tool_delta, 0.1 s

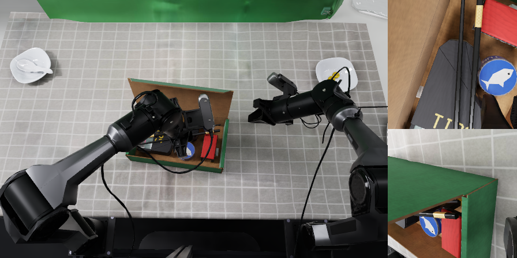R 153 755 303, -64 77 9, 76 64 -11, 0. L -37 715 245, 15 98 13, 17 10 -98, 16. Camera 856, -2 94 34, 100 2 0

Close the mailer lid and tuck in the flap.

R500500500500500500500 L501501498500500500499
